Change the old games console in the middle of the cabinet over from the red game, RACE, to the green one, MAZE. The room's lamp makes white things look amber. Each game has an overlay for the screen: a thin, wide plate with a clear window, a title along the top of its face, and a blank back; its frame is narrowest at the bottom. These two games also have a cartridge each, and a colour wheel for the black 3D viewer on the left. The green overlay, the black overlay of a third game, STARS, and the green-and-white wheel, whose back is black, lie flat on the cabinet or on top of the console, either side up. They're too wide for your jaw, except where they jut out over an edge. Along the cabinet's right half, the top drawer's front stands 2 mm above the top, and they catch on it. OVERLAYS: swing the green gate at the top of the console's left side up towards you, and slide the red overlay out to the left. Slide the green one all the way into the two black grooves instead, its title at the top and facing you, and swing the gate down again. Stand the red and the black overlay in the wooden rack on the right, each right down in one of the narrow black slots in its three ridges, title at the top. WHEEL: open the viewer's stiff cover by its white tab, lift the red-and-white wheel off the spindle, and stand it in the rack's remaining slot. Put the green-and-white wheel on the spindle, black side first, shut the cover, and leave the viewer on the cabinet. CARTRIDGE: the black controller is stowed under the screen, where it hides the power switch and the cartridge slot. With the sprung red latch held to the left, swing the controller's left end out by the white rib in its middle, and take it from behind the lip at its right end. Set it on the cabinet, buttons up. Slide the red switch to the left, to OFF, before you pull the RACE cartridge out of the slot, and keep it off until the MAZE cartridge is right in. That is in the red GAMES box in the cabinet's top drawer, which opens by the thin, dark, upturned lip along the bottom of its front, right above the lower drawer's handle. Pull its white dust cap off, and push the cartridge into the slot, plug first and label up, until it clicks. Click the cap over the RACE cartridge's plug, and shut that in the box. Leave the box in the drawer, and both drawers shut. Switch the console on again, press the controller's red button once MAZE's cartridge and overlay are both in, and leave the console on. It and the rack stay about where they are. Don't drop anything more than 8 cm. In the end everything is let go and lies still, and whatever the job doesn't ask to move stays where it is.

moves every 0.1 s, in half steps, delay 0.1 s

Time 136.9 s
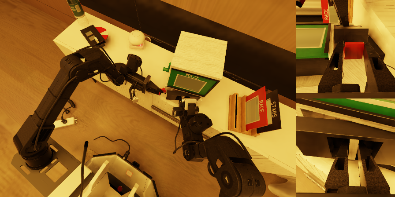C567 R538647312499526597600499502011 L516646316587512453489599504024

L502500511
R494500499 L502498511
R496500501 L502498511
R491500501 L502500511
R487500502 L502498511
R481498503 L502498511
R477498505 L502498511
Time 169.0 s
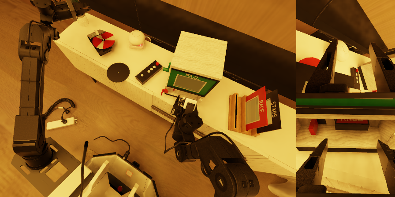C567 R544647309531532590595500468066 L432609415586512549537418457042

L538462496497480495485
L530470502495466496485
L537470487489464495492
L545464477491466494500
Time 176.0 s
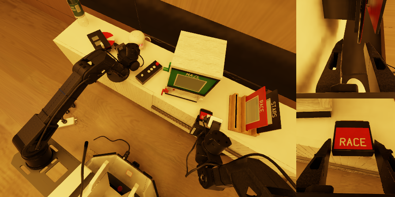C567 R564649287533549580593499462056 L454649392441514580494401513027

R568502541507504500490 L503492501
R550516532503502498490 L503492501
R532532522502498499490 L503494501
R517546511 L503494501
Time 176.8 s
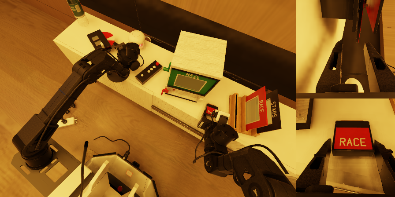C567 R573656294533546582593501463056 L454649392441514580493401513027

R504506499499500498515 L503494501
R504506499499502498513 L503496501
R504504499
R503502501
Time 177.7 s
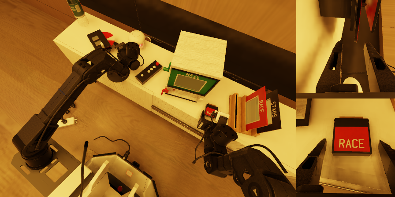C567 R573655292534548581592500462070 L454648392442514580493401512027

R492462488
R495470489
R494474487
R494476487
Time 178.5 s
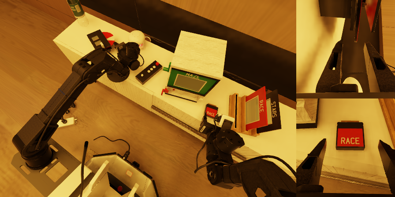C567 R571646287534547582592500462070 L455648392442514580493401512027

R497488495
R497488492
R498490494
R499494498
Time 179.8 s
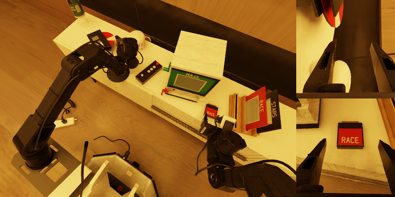C567 R570644286534547582593500462070 L459636390458518589508403524045

L488460501487526520500
L487462502489526519500
L486466504492528520500
L482466505494528521500
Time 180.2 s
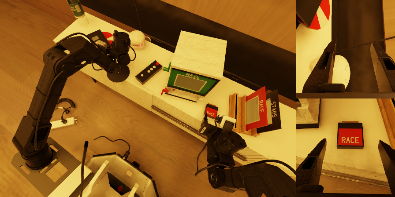C567 R570644286534547582593500462070 L459628391475521594527408528045

L481470503496528519500
L479472504497528521500
L478476507499528520500
L478478507502528521500
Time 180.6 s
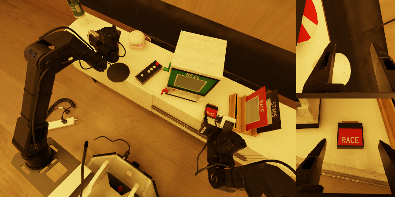C567 R570644286534547582593500462070 L457623392494521598545414522045

L478482507504528521500
L479482509504528521500
L478486507504526521500
L478486507507526522500
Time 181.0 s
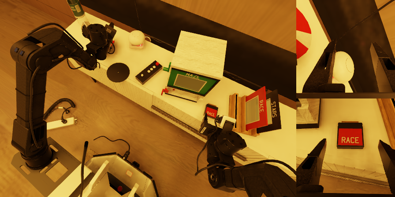C567 R570644286534547582593500462070 L455620393513519597561421507045

L480492506507526522500
L480496506507526522500
L479500504507526522500
L479502504507526522500
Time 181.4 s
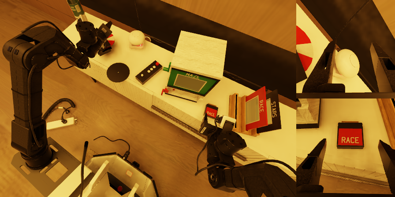C567 R570644286534547582593500462070 L453618394531517594572431489045

L478504503508526523500
L477508501510526522500
L476512499509524521500
L474518498507524522500
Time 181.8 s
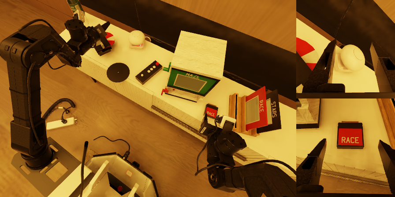C567 R570644286534547582593500462070 L451618394547516587577444468045

L472520494507526522500
L470520494506526520500
L468524492506526520500
L468522492506528520500
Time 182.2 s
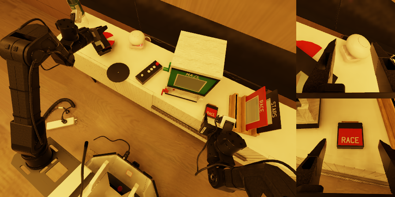C567 R570644286534547582593500462070 L448620392561519577575456451045

L466522489506528520500
L462522487507528517500
L462524487505526516500
L463522488504522514500
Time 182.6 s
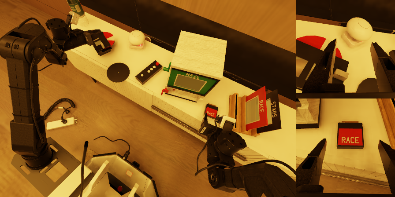C567 R570644286534547582593500462070 L442625388575525561566469431045

L470518491504518509500
L476514492503514508500
L479514494502510506500
L482510495502508506500
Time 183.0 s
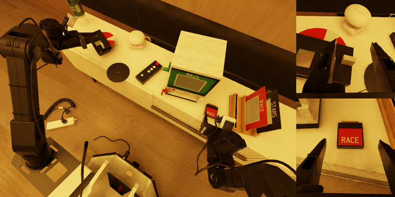C567 R570644286534547582593500462070 L438627385581528552558474423045

L483510497502508506500
L483510497501508504500
L483510497501508504500
L486510497501504504500
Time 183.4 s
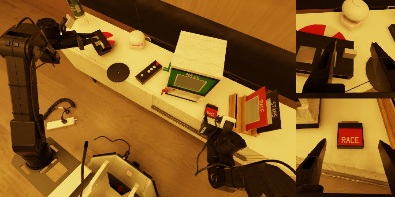C567 R570644286534547582593500462070 L436628384583530546553478419045

L491506501
L496504501
L496504501
L496504501
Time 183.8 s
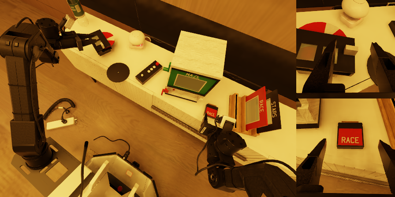C567 R570644286534547582593500462070 L435629383583531546553478418045

L496504501
L496504501
L497502502
L497504502
L496504501
L496504501
L496504501
L496504501
L497504502
L497502502
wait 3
L510524501511502505500
L523548499520504513500
L534564497520504513500
L536562496518504512500
L538544506510504508500
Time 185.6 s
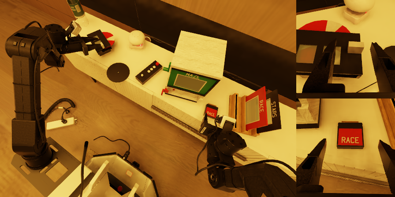C567 R570644286534547582593500462070 L438637384581531549553495415045

L539526515
L526508514
L512500507
L503500501502500499460
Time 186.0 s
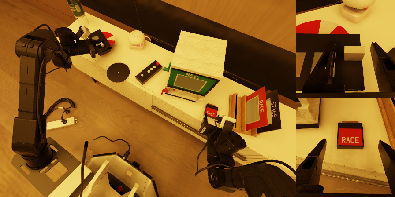C567 R570644286534547582593500462070 L444641386582532548551499414045

L501502502502498499460
L500502500500498500470
L500502500500498500477
L500502500500498500477
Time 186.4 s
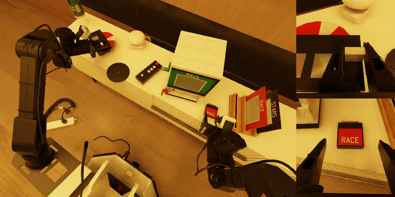C567 R570644286534547582593500462070 L444641386581531549552499414024

L500502500500500500477
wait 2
L494502516498496501490
L486502533498492501490
L484500544500490500490
L480498547500488500490
L487496530500492500490
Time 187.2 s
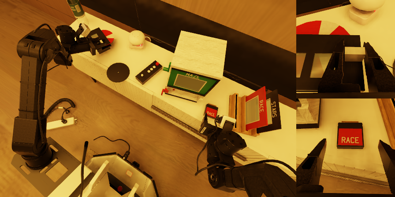C567 R570644286534547582593500462070 L442642392579532552555499417024

L493496514
L496476508489498491490
L496456508476498482490
L494448509472500480490
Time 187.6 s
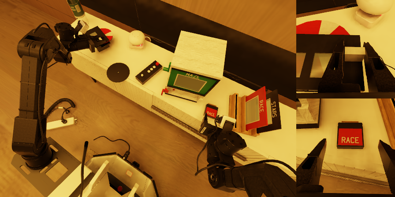C567 R570644286534547582593500462070 L441639394580532551557488419024

L495446511472502480490
L493448514472502480490
L494450516472500480490
L492452520474500479490
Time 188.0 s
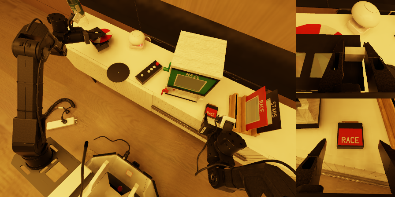C567 R570644286534547582593500462070 L439631396585530544553461425024

L488452522475502480490
L487456523475502480490
L486458526475500480490
L486460526475502480490
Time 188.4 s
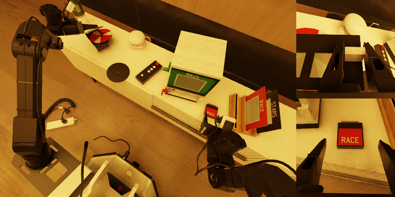C567 R570644286534547582593500462070 L436623401589526538545437437024

L484460527475502480490
L483464528478502481490
L482466531478502481490
L489476519491502489490
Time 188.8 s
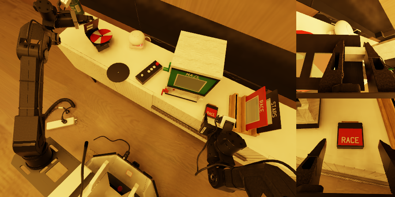C567 R570644286534547582593500462070 L433618406592520534536420452024

L497486507
L501490502504500499519
L501490502503500501519
L501490502503498501515
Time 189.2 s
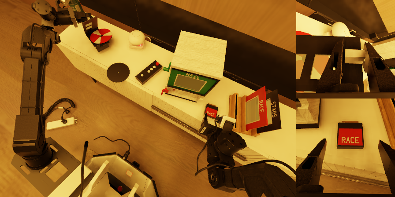C567 R570644286534547582593500462070 L432617407593519532533418453040

L501492502
L502490499
L500494500
L500494500
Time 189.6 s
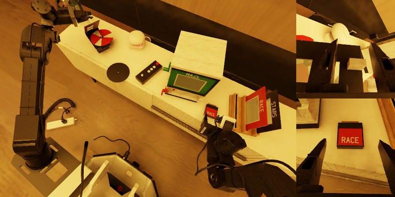C567 R570644286534547582593500462070 L432616407593519533533418453041

L493488507502498499500
L487484513503496498500
L484484515503496498500
L487490513502496499500
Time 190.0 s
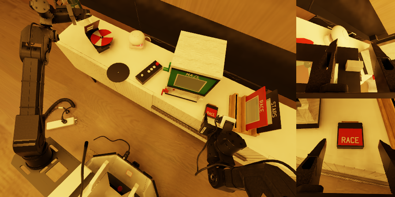C567 R570644286534547582593500462070 L431614409592517535533418453041

L489492512502496499500
L491490511
L493492507501498497500
L492494506
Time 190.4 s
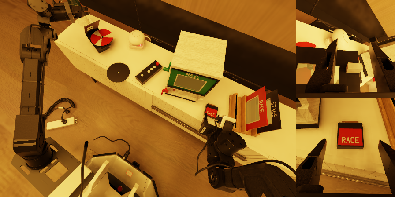C567 R570644286534547582593500462070 L429613411592517536533418453041

L491494508503498498500
L494494506
L497496502
hold
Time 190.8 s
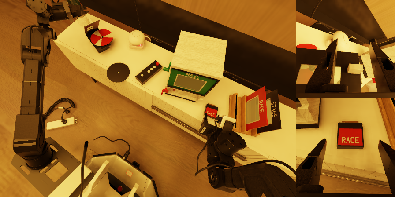C567 R570644286534547582593500462070 L428612412592515537533419452041

hold
L521474510498486489485
L544452519497476481485
L560438515496474476492
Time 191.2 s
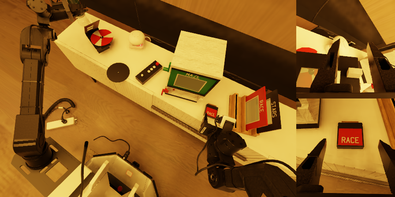C567 R570644286534547582593500462070 L429609415588510547532415457028

L562436514497474478500
L553448511496470479500
L549456508494470480500
L545462499493470483500
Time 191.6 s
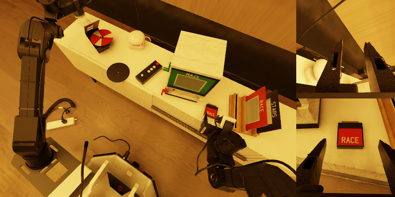C567 R570644286534547582593500462070 L440598418576497565527410465027

L542466494493468486500
L539474484491468487500
L537482476491468489500
L533496466488466493500
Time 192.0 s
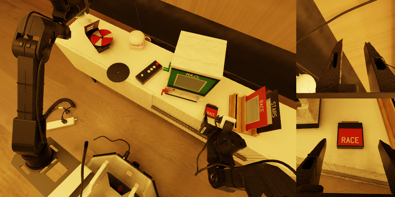C567 R570644286534547582593500462070 L446593417557494582526407475027

L530504459488466496500
L527516451486468500500
L524526446485470503500
L519542442483470504500
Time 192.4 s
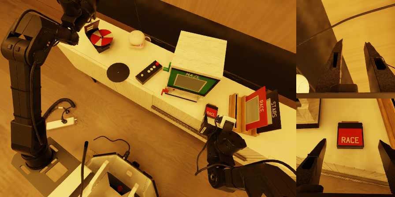C567 R570644286534547582593500462070 L449595411537500593529405488027

L516552441482470505500
L513536462486484504500
L511540469488486503500
L501550468488476503500
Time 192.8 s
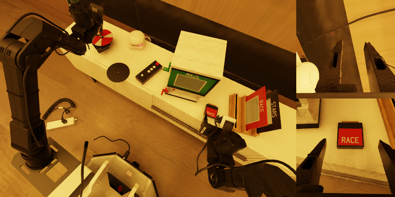C567 R570644286534547582593500462070 L451603402519510598533406504027

L508550468488482503500
L503554472488480501500
L493566471488472501500
L500556478490482499500
